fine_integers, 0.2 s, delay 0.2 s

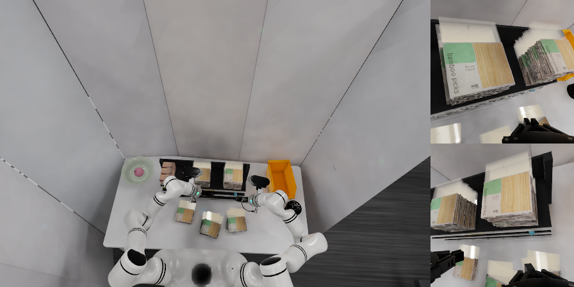R 369 -151 214, 30 38 -88, 2 -92 -39, 0. L 392 -4 213, 24 -46 -85, -29 -87 39, 0. Camera -99 -35 1416, 56 2 -83, 5 -100 1
36922,-15056,21382,-27075,532,-4200,0,39221,-405,21340,26375,-3257,4285,0

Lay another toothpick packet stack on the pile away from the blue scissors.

29507,-10622,11465,-27062,1550,-3631,0,33401,3450,11486,26087,-4442,3888,0
